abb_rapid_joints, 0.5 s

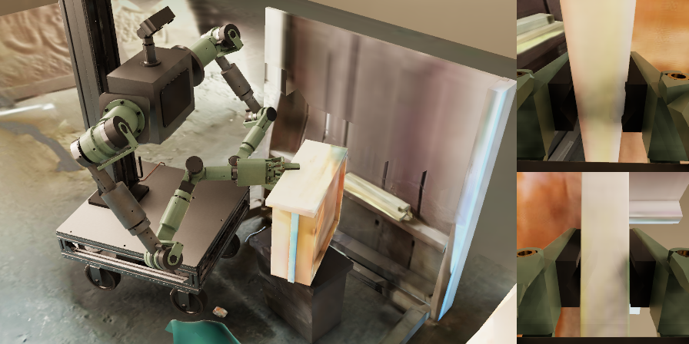R joints 125 -89 -139 -115 -35 65 -35, 464 -11 684, 91 41 -1, 2 -1 100, 21. L joints 60 84 1 -87 45 92 -110, 491 157 457, 97 -4 -25, -5 -100 -1, 20. Camera 858 -1476 1714, -28 78 -56, 94 34 0
T_ROB_R: MoveAbsJ [124.8,-88.9,-138.6,-114.8,-34.6,65.4,-35.2], vmax, fine, tool0;
T_ROB_R: g_MoveTo 21.2;
T_ROB_L: MoveAbsJ [59.7,83.7,0.6,-86.6,44.8,92.1,-110.3], vmax, fine, tool0;
T_ROB_L: g_MoveTo 20.0;

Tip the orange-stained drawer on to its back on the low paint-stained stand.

T_ROB_R: MoveAbsJ [122.9,-89.3,-138.6,-113.5,-36.7,62.6,-35.5], vmax, fine, tool0;
T_ROB_R: g_MoveTo 0.0;
T_ROB_L: MoveAbsJ [60.0,84.1,1.1,-84.4,45.6,91.6,-112.3], vmax, fine, tool0;
T_ROB_L: g_MoveTo 0.0;
